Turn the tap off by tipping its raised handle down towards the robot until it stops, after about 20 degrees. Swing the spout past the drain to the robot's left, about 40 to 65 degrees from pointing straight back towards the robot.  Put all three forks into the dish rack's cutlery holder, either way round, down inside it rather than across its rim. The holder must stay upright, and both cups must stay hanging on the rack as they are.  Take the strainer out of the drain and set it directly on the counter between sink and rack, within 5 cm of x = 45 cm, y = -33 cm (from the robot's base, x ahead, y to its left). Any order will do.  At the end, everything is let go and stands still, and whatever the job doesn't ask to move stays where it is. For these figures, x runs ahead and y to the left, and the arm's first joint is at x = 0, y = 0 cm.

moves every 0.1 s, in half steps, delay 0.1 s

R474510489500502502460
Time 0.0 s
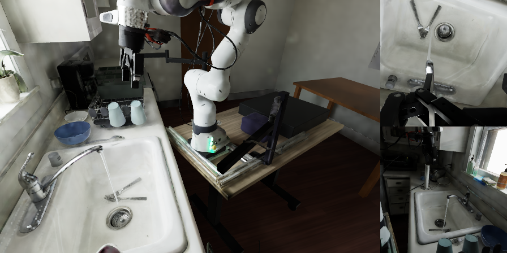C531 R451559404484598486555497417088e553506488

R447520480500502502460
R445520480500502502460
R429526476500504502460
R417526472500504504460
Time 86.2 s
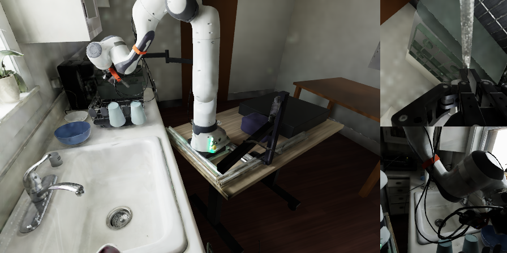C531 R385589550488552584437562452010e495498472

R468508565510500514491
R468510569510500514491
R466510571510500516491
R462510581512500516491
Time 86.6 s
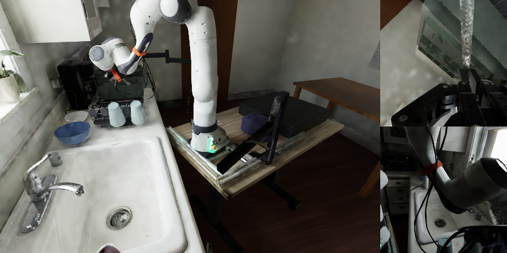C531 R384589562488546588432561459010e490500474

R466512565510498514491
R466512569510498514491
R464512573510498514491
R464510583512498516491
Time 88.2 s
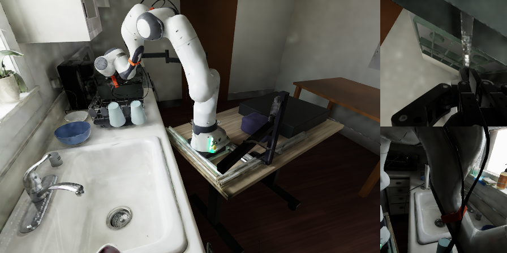C531 R371606592487546588416542465010e467516487

R464546491482496513491
R466540491484496510491
R470534493486496508491
R472530491488494508491
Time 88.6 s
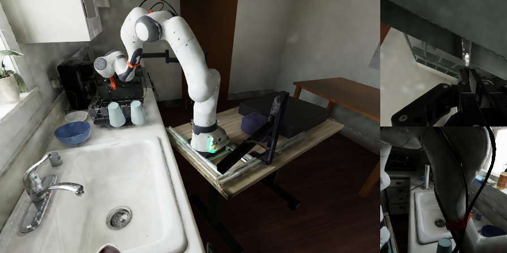C531 R368611592486551585414536464010e465519489

R472528491488494506491
R474528491488494506491
R474528489488494506491
R476524489490494504491
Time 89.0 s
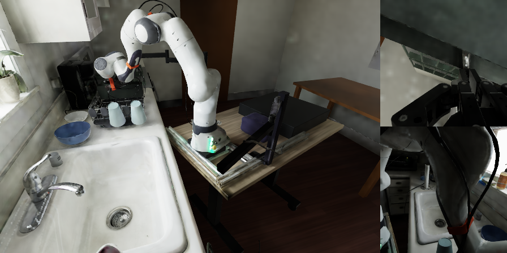C531 R367614593485554583413533463010e464521490

R478520489492492504491
R480514489494492502491
R482510489496492502491
R484508488496494502491
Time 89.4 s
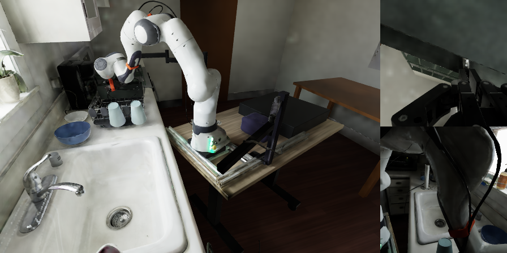C531 R366615593485555582413532463010e464521491

R484508488496494502491
R488508490496494502491
R492506492
R496504496
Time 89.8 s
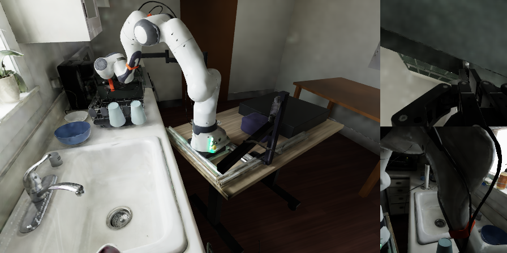C531 R364616591482556581413530460010e464522491

hold
hold
hold
hold
R500498500500500500521
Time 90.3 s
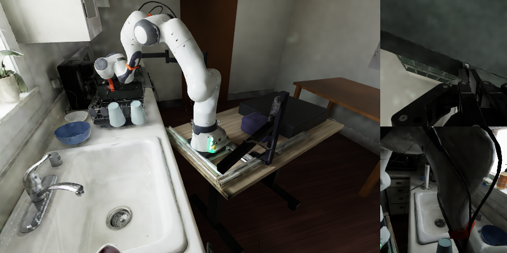C531 R364616591481556581414530459010e464522491

R500498500500500500521
R500498500500500500520
R502500500500500500510
hold
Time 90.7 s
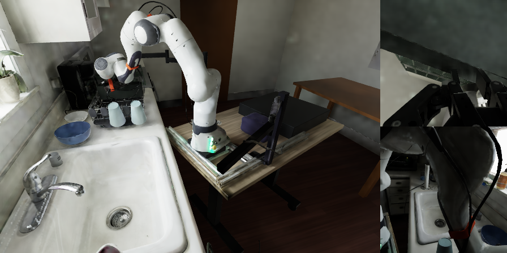C531 R364616591481556581414530459030e464522491

hold
hold
hold
hold
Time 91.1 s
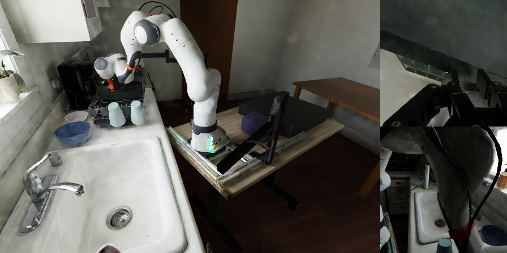C531 R364616591481556581414530459030e464522492

hold
hold
R509476482508500502500
R519452465514500504500
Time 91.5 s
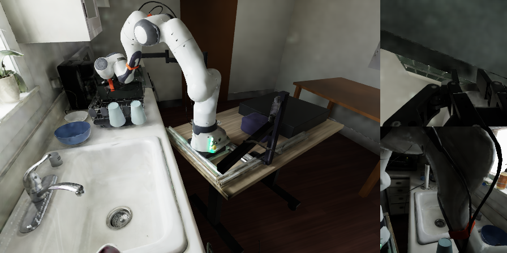C531 R364616591481556581414530459030e464521491

R530434435516498502500
R547422411514498500500
R557432396504496496500
R565446392496494492500
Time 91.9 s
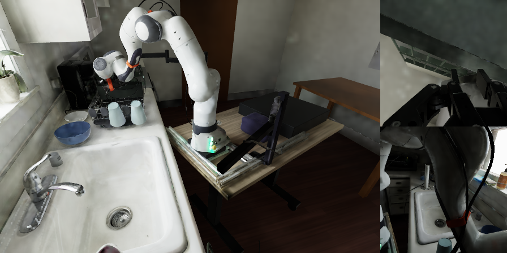C531 R364609582478552583416532457030e468516486

R571460396490492488500
R566474420492494488500
R564480416490494486500
R559482410488492484500
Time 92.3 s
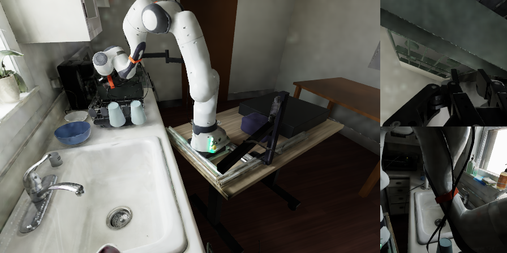C531 R369604570476556579420534451030e476508481

R559482400483490482500
R554482414488492486500
R555482412488492486500
R557486410486492484500
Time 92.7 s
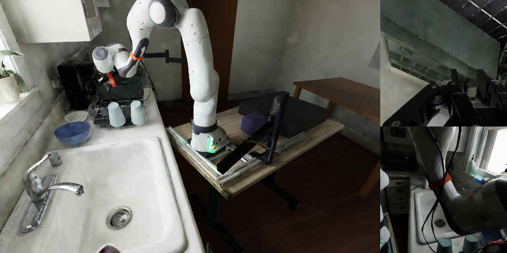C531 R373602558475563574425536444030e484503478

R559488402483490482500
R554488418488492486500
R556488416490492486500
R557490412488492484500
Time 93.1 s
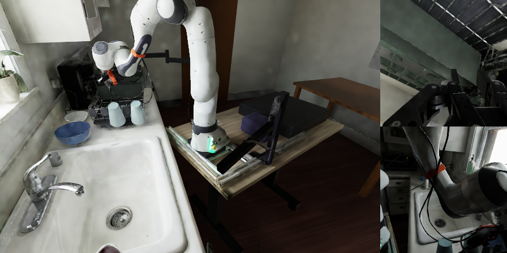C531 R376601546474569567432536436030e491500475

R559492402485490482500
R554492418488492484500
R556492418490494486500
R558496414492494486500
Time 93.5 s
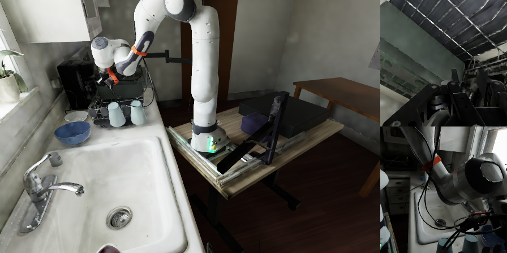C531 R380600534475575561438536430030e498497472

R559498406490492484500
R554498420492494486500
R554498420494494488500
R554500416494494488500
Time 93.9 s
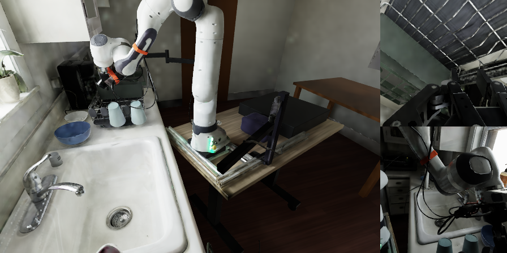C531 R384600522476579556444536425030e503496470

R555504406492494488500
R552504422494496488500
R552504422494496488500
R552506420494496488500
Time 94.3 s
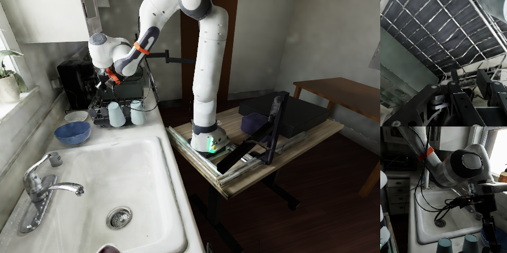C531 R387601510477582552449535422030e508495468

R553508410494494488500
R548506427494496490500
R550508425494496490500
R552508422494494488500
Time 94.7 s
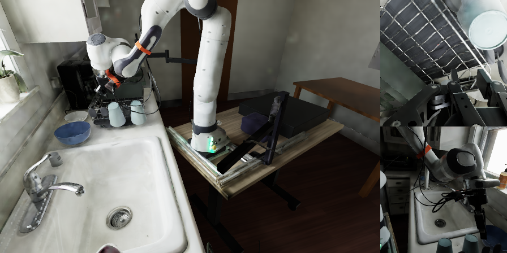C531 R390602498478584549454535418030e511495466

R553510412494494488500
R548508427494496490500
R548508427494496490500
R550508425494494488500
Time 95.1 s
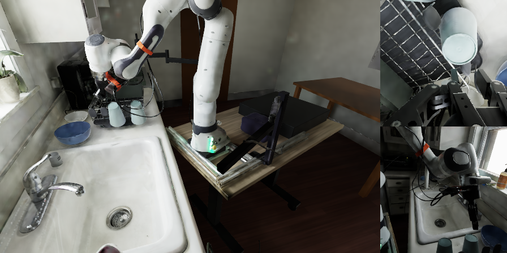C531 R394604486479587545459533415030e513494465

R552510416494494486500
R546508431496496488500
R546508429496494490500
R548510425494494488500
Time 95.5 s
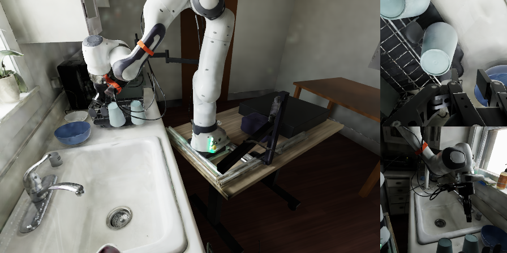C531 R397606474480589541464532412030e515494464

R552510416494494488500
R546508433496496490500
R546508433496496490500
R548508429494494488500
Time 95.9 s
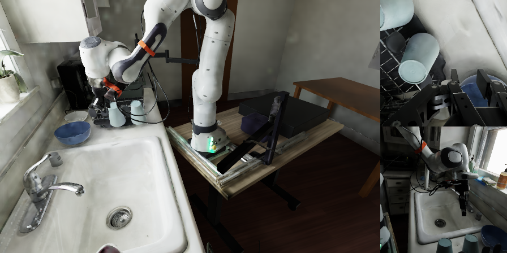C531 R400608462482591537469531410030e515494463

R550510421494494486500
R546508435496496488500
R544512433496494488500
R542518431494494488500
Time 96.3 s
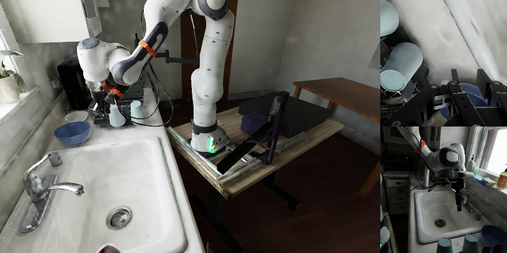C531 R404609450484593533475529407030e515494463

R542524421494494486500
R538524437496496488500
R536532435496494486500
R534540433496494486500
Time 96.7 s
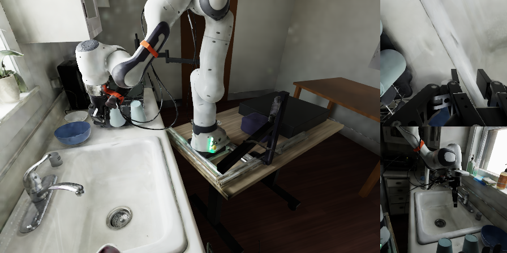C531 R408612439485595529481526405030e514494461

R534546423494492484500
R526540435494494486500
R520546435494494488500
R514552434494494488500
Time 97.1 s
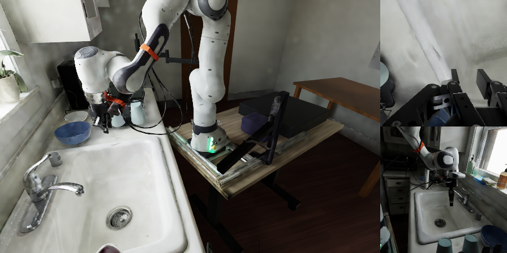C531 R412617429489596525487524404030e511495459

R516560426492492486500
R512552438494494488500
R512560440494494488500
R510566440494492488500
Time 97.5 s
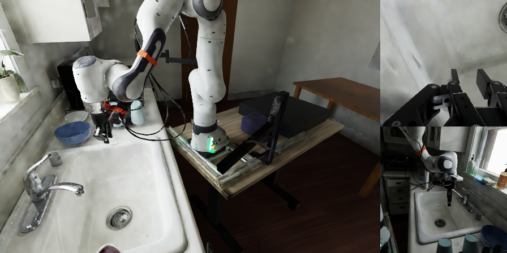C531 R414625420492597522492521403030e505496457

R512574436492492486500
R510564448494494488500
R509570450494494488500
R509576452494494488500
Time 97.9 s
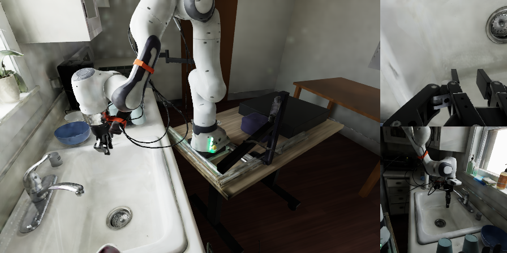C531 R415634412495598518498517402030e497498453

R508584448494492486500
R509572456494494488500
R507576456494494488500
R507580456494494488500
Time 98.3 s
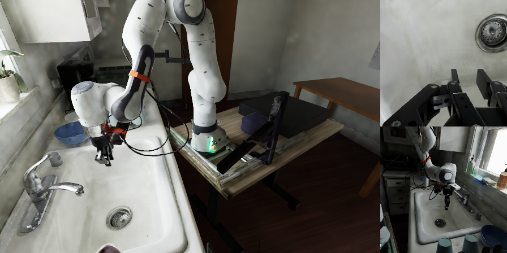C531 R416645406499599514504514401030e488502449

R509588452494492488500
R507574460496494490500
R507578458496494488500
R507582456496494488500
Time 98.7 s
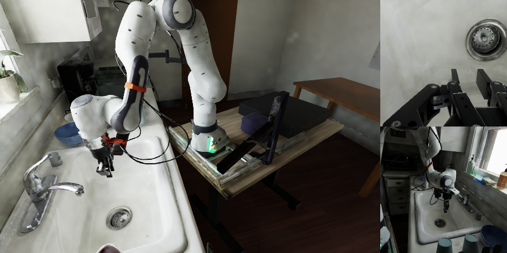C531 R417655401502599510509510401030e480507446

R507590452494492488500
R507578460496494490500
R507582460496494490500
R507582460496494490500
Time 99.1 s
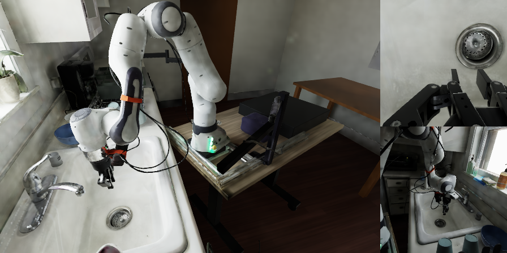C531 R418666396506600507514506401030e471514442

R507580458496494490500
R507576462496494490500
R505556470498498492500
R505548476498498492500
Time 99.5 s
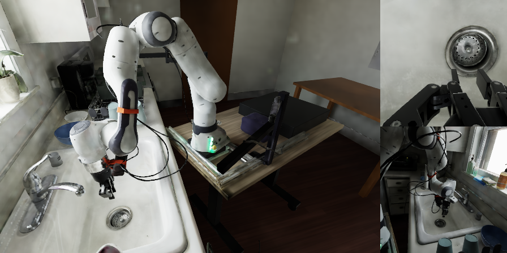C531 R418676391509599505518503402030e465520439

R505540478498498494500
R505536480498498494500
R507534482
R508530484
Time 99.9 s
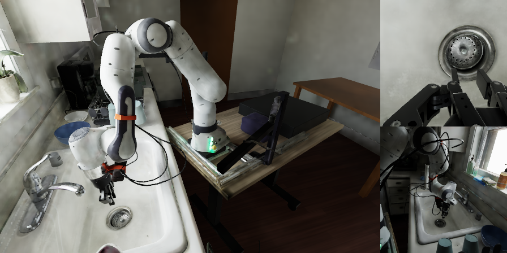C531 R418681388511599503520501402030e462525438

R508528486500500496500
R508526488
R508526488500498496500
R508524488
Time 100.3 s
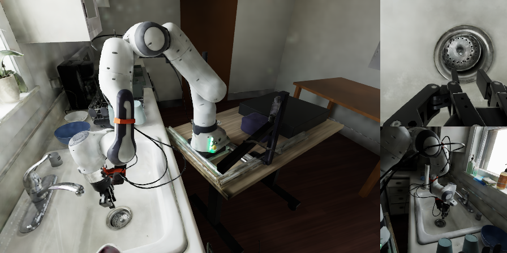C531 R419684387512599502520500402030e460527437

R508520492
R506514494
R506510496
R506508496
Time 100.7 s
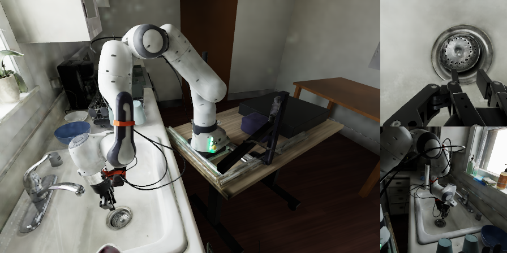C531 R418685386512599502521499402030e459528436

R508508498
R508508498
R508508498
R504506500
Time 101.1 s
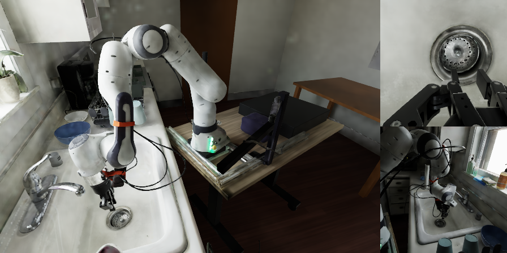C531 R419686385513599502521499402030e459529436

hold
R498500506
R498498506
R500498504
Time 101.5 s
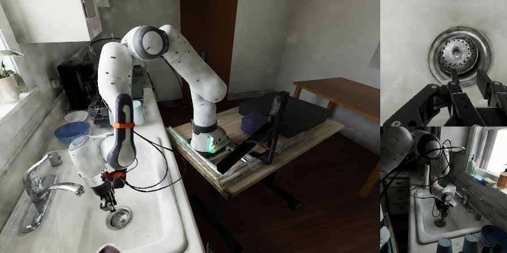C531 R419686385513599502521499402030e459529435

R502498504
hold
hold
hold
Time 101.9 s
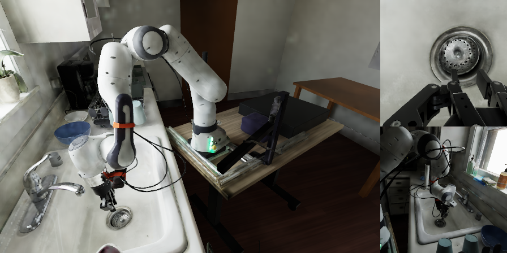C531 R419687386513599503521500402030e458530435

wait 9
R504526502
R508556502
R510562500
R510582496
R504588492
R500586490
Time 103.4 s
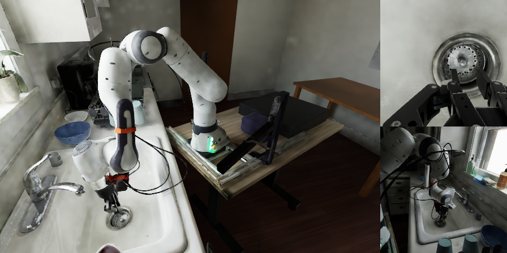C531 R422694388514599504521501402030e457534433

R496572490
R496562488
R494554488
R494550490
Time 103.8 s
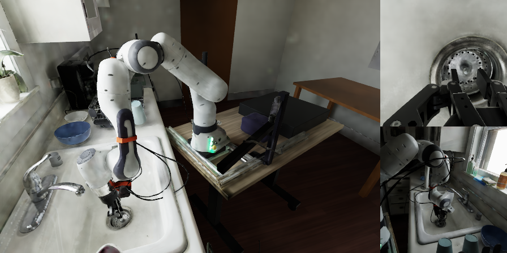C531 R423702388515599504521501402030e454540430

R496546490
R496542490
R496540490
R496538490
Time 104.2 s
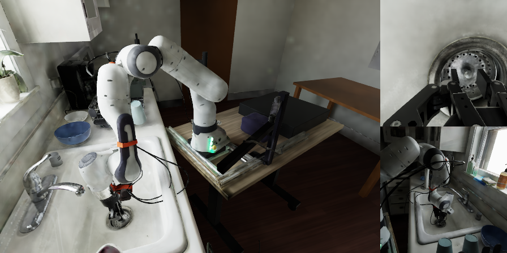C531 R423706388515599504521501402030e453543429

R496538492
R496536492
R496530492
R496524490
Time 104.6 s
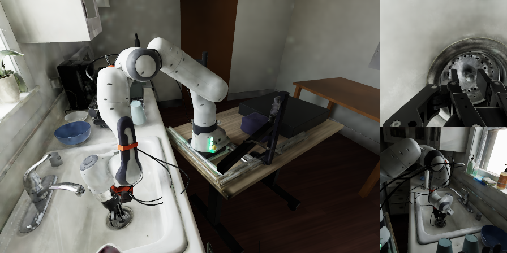C531 R423708388515599504521501402030e453545428

R494520490
R494518490
R496516494
R498512498
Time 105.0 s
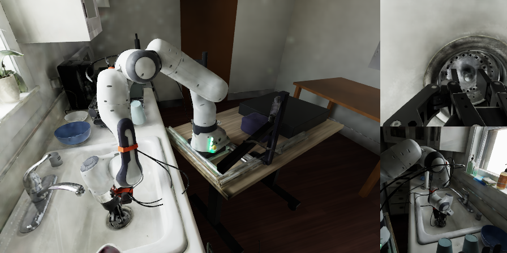C531 R423710387514599503520500402030e452547428

R498508500
hold
hold
hold
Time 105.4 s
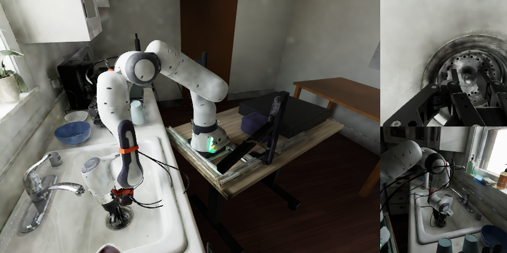C531 R423711386513599503521500402030e452548428

R500498502500500498470
R502498502500500498470
R502498502500500498474
R504500504500500498484
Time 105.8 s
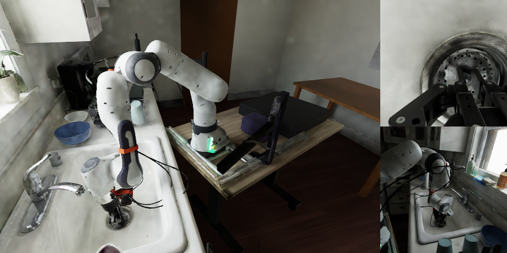C531 R422711386513599503521500402012e452548428

R504500504500500498488
R504500504500500498488
R504500502500500498488
R506500502
R506500502
R506500502
R506500500
R506482500
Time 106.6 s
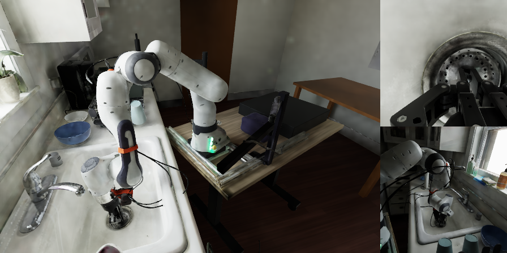C531 R422711386513599503520500402012e452548428

R506464500
R504438500
R502412502
R500374504
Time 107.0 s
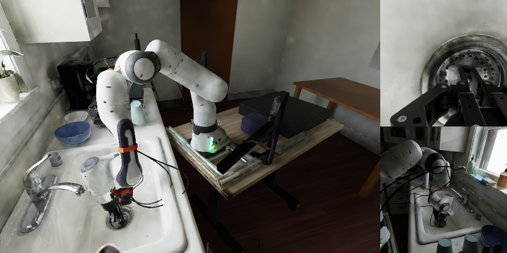C531 R423708386514599502520500402012e453545430

R500344506
R504328508
R508320510
R512364512
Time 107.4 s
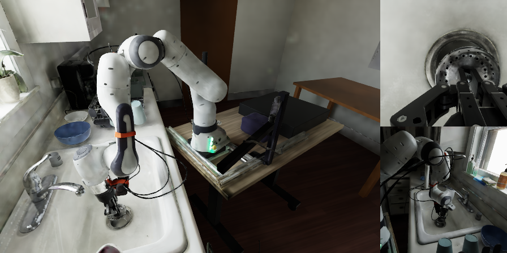C531 R421690385514599503520500402012e457533434

R514410512
R516452512
R516476508
R512484504
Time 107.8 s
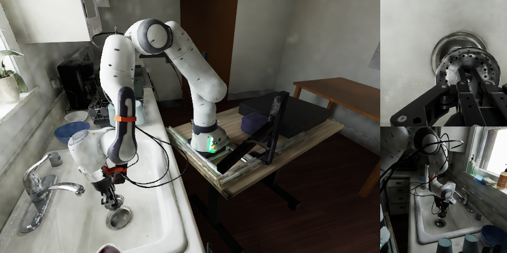C531 R422681386514599504521501402012e462524437

R506482500
R502482498
R500482498
R500488498
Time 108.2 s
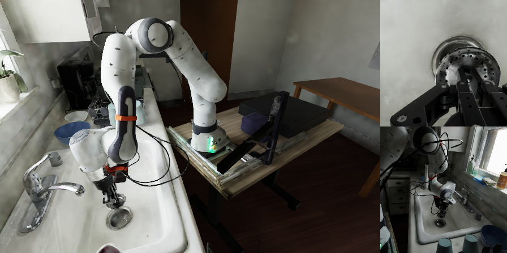C531 R423679387514599503520500402012e463523437

R500494498
hold
R500504498
R498506498
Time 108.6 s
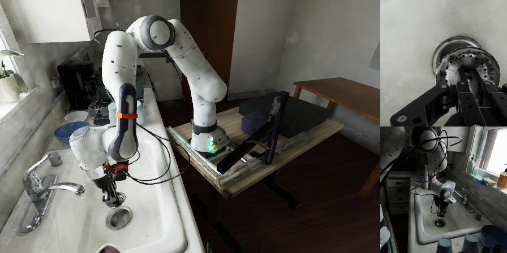C531 R423678387514599503521500402012e464522437

R498506496
R498504496
R498504498
R498504498
R498504498
R498504498
R498504498
R498504500
R498504500
R498504500
R498504500
R498504500
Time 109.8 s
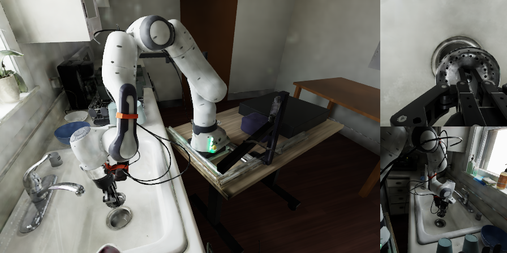C531 R423678387514599503521500402012e464522437

hold
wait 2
R496500498
R485470524502500500490
R475440551504500500490
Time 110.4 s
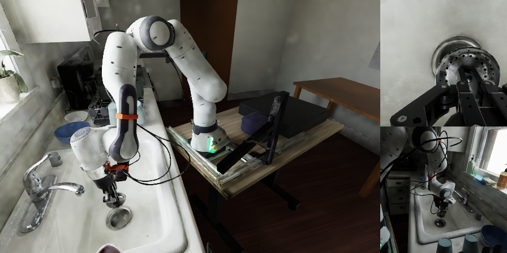C531 R423678387513599503520500402012e464521438

R466408579508500500490
R463380601510498500490
R467364613510498500490
R475360617510498500490
